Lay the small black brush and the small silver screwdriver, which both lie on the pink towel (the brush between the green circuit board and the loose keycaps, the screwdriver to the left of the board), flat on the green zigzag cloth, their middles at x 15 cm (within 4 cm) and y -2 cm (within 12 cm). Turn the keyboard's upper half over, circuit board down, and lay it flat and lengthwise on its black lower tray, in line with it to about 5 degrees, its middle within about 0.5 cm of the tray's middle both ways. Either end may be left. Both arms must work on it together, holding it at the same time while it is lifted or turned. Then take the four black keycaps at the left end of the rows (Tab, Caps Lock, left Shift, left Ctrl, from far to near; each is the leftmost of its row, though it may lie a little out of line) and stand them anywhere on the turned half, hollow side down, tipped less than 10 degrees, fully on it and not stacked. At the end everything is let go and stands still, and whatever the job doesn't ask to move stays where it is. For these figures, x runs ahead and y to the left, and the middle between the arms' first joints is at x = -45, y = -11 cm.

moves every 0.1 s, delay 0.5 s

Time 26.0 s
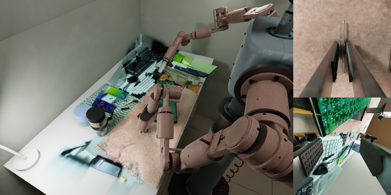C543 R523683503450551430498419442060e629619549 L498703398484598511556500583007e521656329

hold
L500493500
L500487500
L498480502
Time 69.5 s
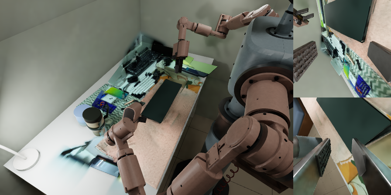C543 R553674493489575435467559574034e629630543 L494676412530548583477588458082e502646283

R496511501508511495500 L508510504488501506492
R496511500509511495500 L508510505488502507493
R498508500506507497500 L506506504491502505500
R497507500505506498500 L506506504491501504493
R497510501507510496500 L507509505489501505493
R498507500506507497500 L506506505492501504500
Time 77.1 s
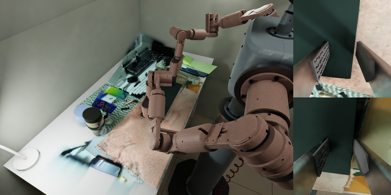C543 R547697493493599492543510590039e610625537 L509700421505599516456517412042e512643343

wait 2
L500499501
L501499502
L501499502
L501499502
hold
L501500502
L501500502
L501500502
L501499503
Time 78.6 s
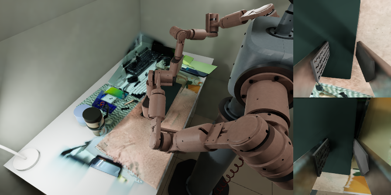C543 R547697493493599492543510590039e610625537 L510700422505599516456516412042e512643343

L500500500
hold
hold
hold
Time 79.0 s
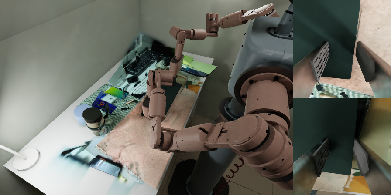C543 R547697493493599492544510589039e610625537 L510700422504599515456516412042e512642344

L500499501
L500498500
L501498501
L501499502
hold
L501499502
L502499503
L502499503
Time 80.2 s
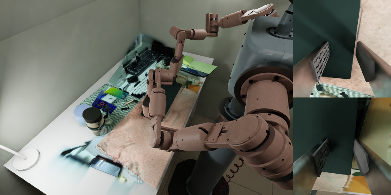C543 R547697494493599492544510589039e611625538 L510699422504599515456515411042e512642345

R500499499
R499498499 L501498502
R499498501 L501498503
R499497501 L501498502
L501498502
R499499501 L501499502
R499500502 L501499503
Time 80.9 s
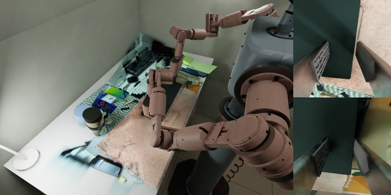C543 R547697494494600493544509589039e611625538 L510699423504599515456515411042e512642345

R499500502 L501499503
R499499502 L500499503
R499499501
R499500501
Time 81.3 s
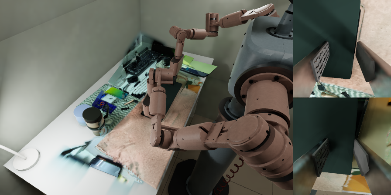C543 R547697494494600493544509589039e610625538 L510699423504599515456515411042e512641346

R498501501e499494503 L501500502
Re499494503 L501500502
R499501501 L500501501
L500502501
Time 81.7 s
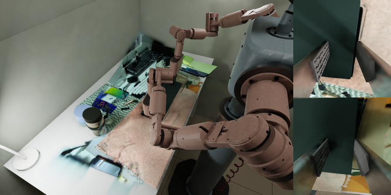C543 R547697495494600493544509589039e610624538 L510699424504599515456515411042e513641346

R500501499 L500502501
R500502499 L500502500
L501503501
L500502501
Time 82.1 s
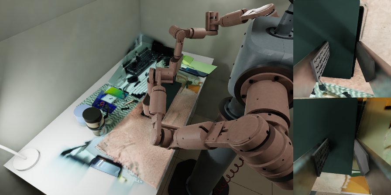C543 R547697496494600493544509589039e610623539 L510699424504599515456515411042e513641346

hold
hold
hold
hold
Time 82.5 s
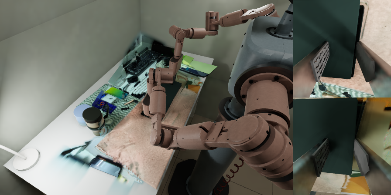C543 R546697496494600493544509589039e610623539 L510699424504599515456516411042e513641346

R500500501 L500500499
R501499503 L499500497
R502497505 L498498495
R503496506 L497497494
R503491505 L497492495
R503486504 L497487496
R500488503500495501495 L496487496504500498505
R498493501500490502495 L493488495509500497505
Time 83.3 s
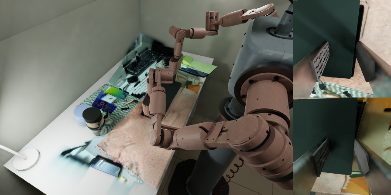C543 R546697496493599492544510589039e611623539 L510699424504599516456516412042e512641346

R498494500501490502500 L491490493510499496500
R498490500501488502500e500487506 L490490492512499495506
R498486500500485503500e500484508 L489489492515499494506
R497485501500484503500 L488490490515499493508e492513455
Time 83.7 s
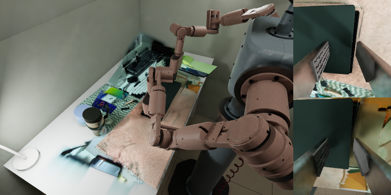C543 R547693497493599491538511592037e611620541 L509693423506598521456521413045e511642342

R497485501501484503500 L488491490515499493506e494512454
R497485500501485503500 L488491490516499494508
R498485500500484503500 L488491490516499493507
R497485500500485503500 L489491490515499493509
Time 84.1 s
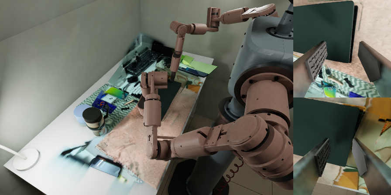C543 R546688497491599490518512598036e611617543 L506688421514591540459542419054e508647329

R497484500500485504500 L488490491515498493506
R498485500500484504500e501485506 L488491491515498493508
R498485501501485503500e500484505 L489492490515498493506
R498490501501491502500 L493496493510499495508e504503479
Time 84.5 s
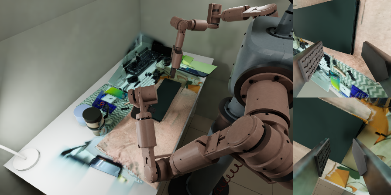C543 R545682497489599487493512599036e611612545 L501683418522577560464564432066e509652313

R499496501500496501500 L496500496504499497507e499499488
R500499501500497500500 L497500497502500499500
R500499501500497500500 L498499498502500499500
R500499500 L498500498502500499500
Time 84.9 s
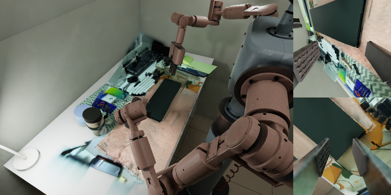C543 R543676496487598485471511595036e612608546 L497678416527559576471580448078e512656302

R500499500500498500500 L499500498502500499500
R500499500501497500500 L499500498502500499500
R500499500 L498500498502500499500
R500499501500498501500 L498500498502500499500
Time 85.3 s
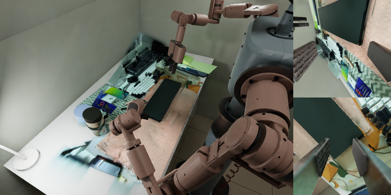C543 R543675496487598484467511594036e611607547 L496677415528555578473583451082e513656298

R500499501500497501500e502494503 L498500499502500499500
R500499500e500493502 L499500499502500498500
R500498500500498500500 L499500498
R500499501500497500500 L498500498502499499500
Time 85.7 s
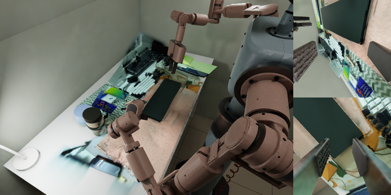C543 R543675496487598484464510593036e611606547 L495676414529551581474585455082e513657297

L498500499
hold
hold
hold
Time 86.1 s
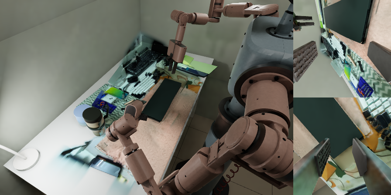C543 R543674496487598483460510591036e611605547 L495676414530549582476587457082e514657296

hold
R492502497500499501500e495502497
R471510488500497504500e483507489
R446521476501494508500e468513476
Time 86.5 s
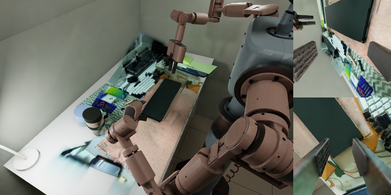C543 R543674496487598483459510591036e610605546 L495675414530548583476588458082e515658296

R430530466503492510500e456517464
R423536455504489511500e450519452
R424537449506487511500e451519444
R433535448508487511500e457516442
R446530451508487510500e465513445
R461522457507489507500e475509454
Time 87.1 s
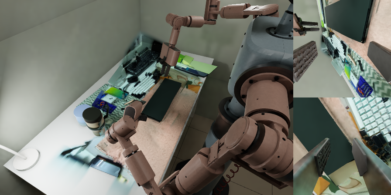C543 R523681489478596484452503588036e600609538 L495675414530548583476588458082e515658296

R478513474505494504500e485505470
R491505487502497502500e494502488
R498501496
hold
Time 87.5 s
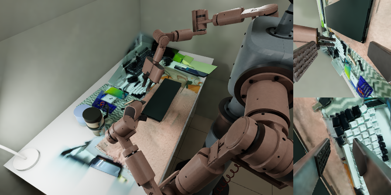C543 R492697469464593490436484575036e583615517 L495675414530548583476588458082e515658296

hold
hold
R501501500500500500485
R501502501500500500485
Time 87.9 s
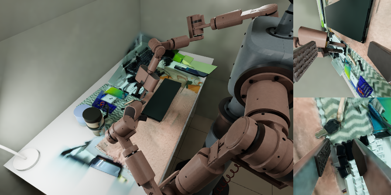C543 R488699463462592491433480572036e578617509 L495676414530548583476588458082e515658296

R501502501500501500493
R501502501
R501502501
R501502501
R501502501
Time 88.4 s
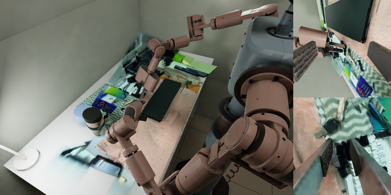C543 R488699463462592491433480572023e578617509 L495676414530548583476588458082e515658296

R501502501500501500500
hold
R500502500
R500503500
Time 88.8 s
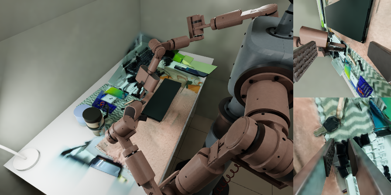C543 R489700464462592491434480572022e579617509 L495676414530548583476588458082e515658296

R501503500
R501503500
R500502500
hold
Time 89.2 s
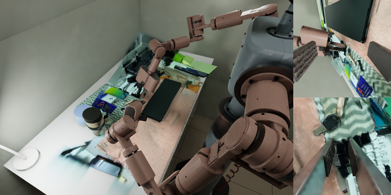C543 R489701464462592492434479572022e579618509 L495676414530548583476588458082e515658296

R500502500
R500503500
R500503500
R500503500
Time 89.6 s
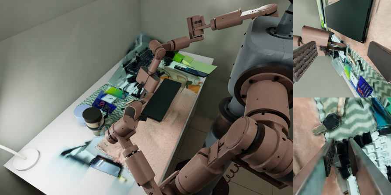C543 R489702464462592492434480573022e579618509 L495676414530548583476588458082e515658296

R500503500
hold
R500500500
hold
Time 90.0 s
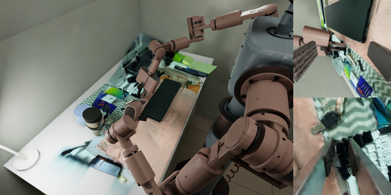C543 R489702464462592492435480573022e579618509 L495676414530548583476588458082e515658296

R500500500
hold
hold
R501500500
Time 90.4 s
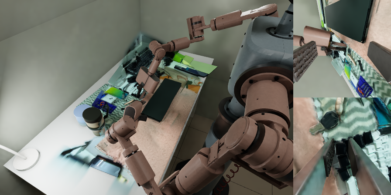C543 R488703464462592492435479573022e579619509 L495676414530548583476588458082e515658296

R501500499
R502500499
R502500498
R502500498
R501500498
R502500498
R502500498
R502500498
R500498500
R499496501
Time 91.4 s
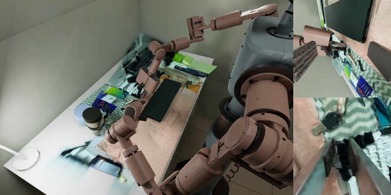C543 R489703464462592492434479573022e579619509 L495676414530548583476588458082e515658296

R499497501
hold
hold
hold
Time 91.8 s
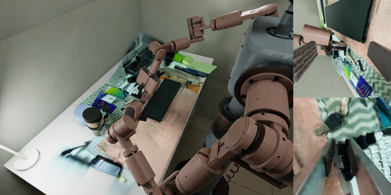C543 R490703463462592492434479573022e579619509 L495676414530548583476588458082e515658296

hold
R500500501
R500501503
hold
R499501501
R499502500
R500502500
R500502500
